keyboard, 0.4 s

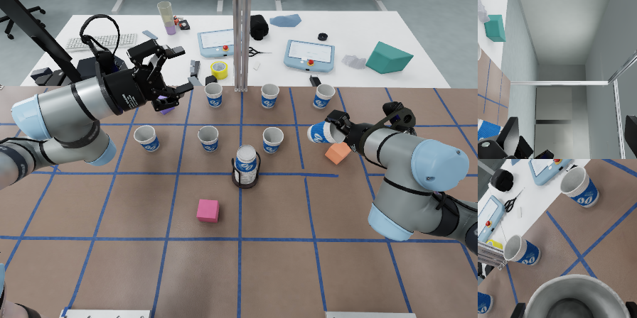R 288 498 389, -12 64 75, 68 61 -41, 80. L -112 306 405, 86 0 50, 0 -100 0, 88. Camera 734, 0 87 49, 100 0 0

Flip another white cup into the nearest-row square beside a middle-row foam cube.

R> d40 f47 s73 k13 q1 l15 x1 L> x1
